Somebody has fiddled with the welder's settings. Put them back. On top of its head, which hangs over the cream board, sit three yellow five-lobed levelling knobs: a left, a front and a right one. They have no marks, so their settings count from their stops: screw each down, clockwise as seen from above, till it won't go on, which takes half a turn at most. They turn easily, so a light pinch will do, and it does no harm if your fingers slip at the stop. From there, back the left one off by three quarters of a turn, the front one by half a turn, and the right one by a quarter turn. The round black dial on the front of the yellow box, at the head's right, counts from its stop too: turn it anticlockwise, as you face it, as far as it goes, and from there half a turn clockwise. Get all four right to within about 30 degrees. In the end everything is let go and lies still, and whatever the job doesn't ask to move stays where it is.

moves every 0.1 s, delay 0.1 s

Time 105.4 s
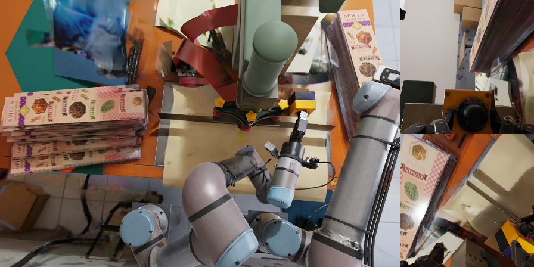C576 R621706333481594529416500446088 L581740328537511592517597482052

L498504499497501417500
L498504499497501430491
L498504499498501444491
L499504499498501463487
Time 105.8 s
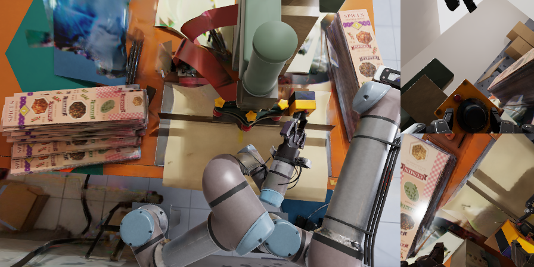C576 R621706333481594529416500446088 L581740328537488592572567480052

L500503499499500478487
L500503499499500489493
L500502499500500495494
hold
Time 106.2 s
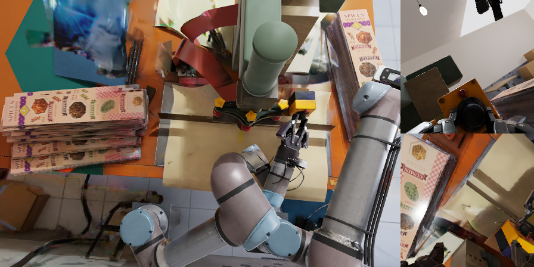C576 R621706333481594529416500446088 L581740328535482592582553479039

hold
L499500500500500500495
L500500500500500501495
L500500500500500501495
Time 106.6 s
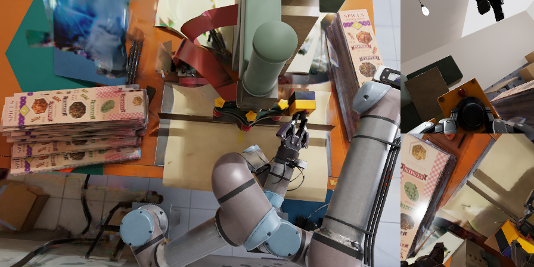C576 R621706333481594529416500446088 L581741328535482592583552479037

hold
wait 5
L500500500500500506490
L500500500500500511490
L499499500501500530490
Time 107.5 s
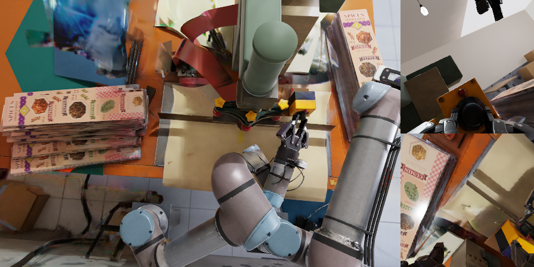C576 R621706333481594529416500446088 L581741328535483592581555479037

L499499499501500546490
L499498499502500560490
L500498499502500569490
L500498499503500574490
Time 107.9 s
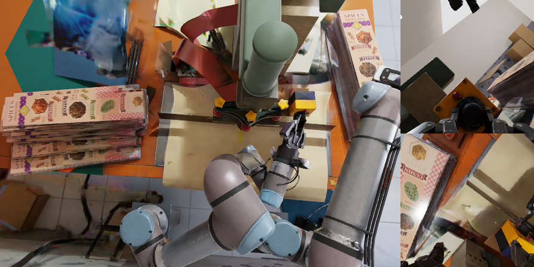C576 R621706333481594529416500446088 L580740328539497592554582480036

L500498499503501576490
L501498499503501578490
L501498499503501578490
L501498499502501578490
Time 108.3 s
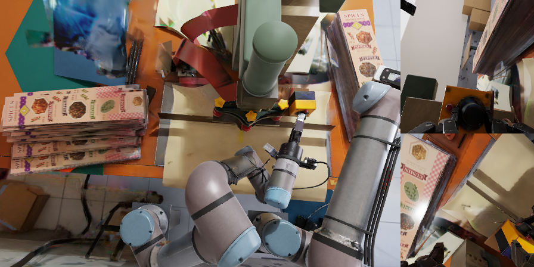C576 R621706333481594529416500446088 L580740328533518592494598482036

L502498499502501578490
L502499499502501578490
L502499500502500579490
L502500500502500579490
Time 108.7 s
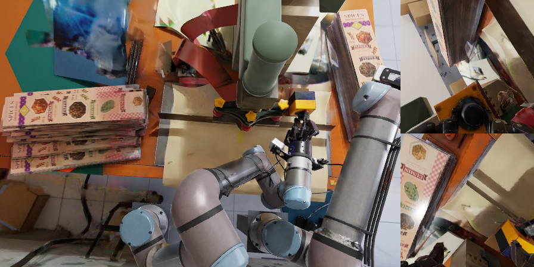C576 R621706333481594529416500446088 L581739328516533593436575484036

L502500500502500579490
L502500500503500579490
L502501500503500579490
L502501500503500574490
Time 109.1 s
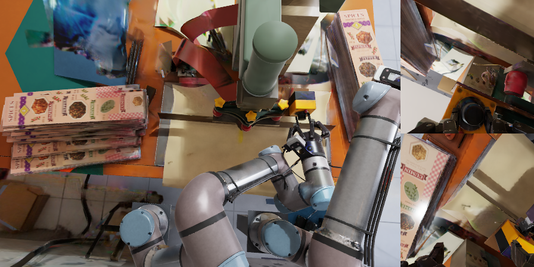C576 R621706333481594529416500446088 L581739328493534594403521486036

L502501500502500570490
L501501500502500556490
L501501500501500544490
L501501500501500528517
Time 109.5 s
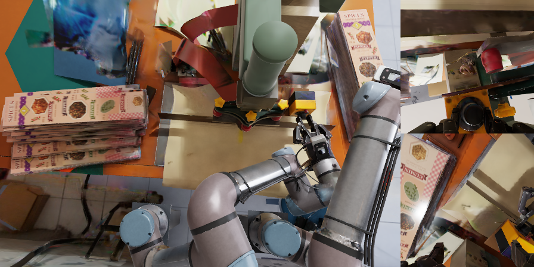C576 R621706333481594529416500446088 L582739327477525594406468486036

L501501500501500517517
L500501500501500509517
L500501500501500504517
L501501500500500502506
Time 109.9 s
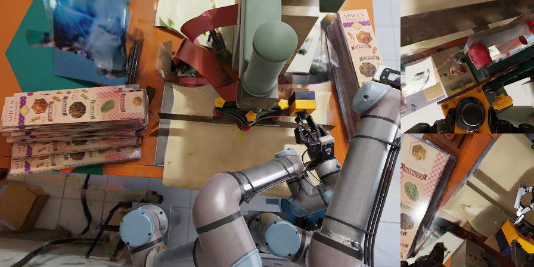C576 R621706333481594529416500446088 L581740327474520594412455486052

hold
hold
hold
hold
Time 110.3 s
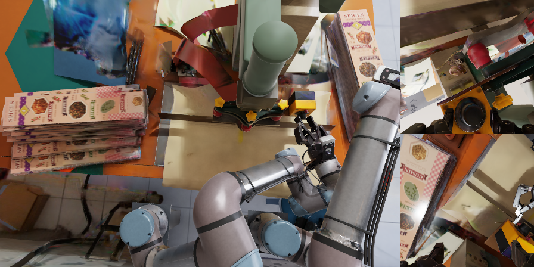C576 R621706333481594529416500446088 L582740328474520594412454486052

hold
hold
hold
hold
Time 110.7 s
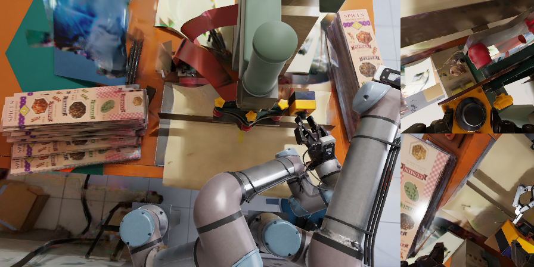C576 R621706333481594529416500446088 L582740327474520594412454486052

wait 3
L500499495500500500518
L500498490500500500518
L499493483500500500518
L499487477500500500517
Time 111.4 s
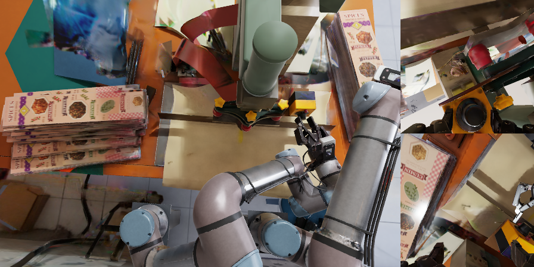C576 R621706333481594529416500446088 L582740326474521594412454486068

L498483476
L498480477
L498484483
L499488489
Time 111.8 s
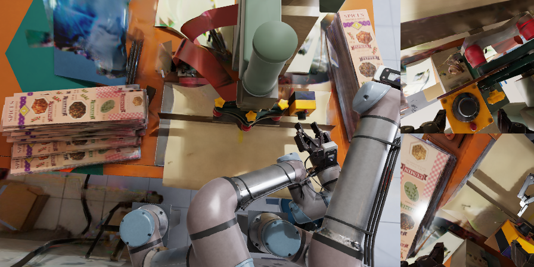C576 R621706333481594529416500446088 L582736321474521594412454486071

L499493494
L499496497
L499497498
L499498499
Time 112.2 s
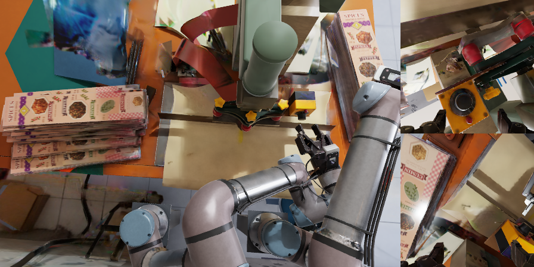C576 R621706333481594529416500446088 L582735319474521594412454486071

hold
hold
hold
hold
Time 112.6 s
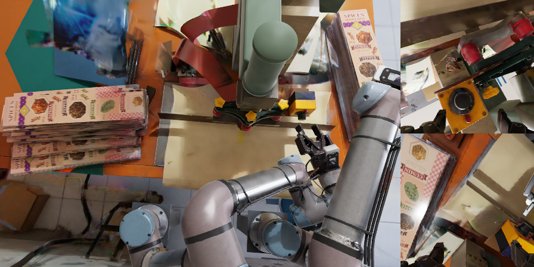C576 R621706333481594529416500446088 L581734319474520594412454486071

hold
hold
hold
hold
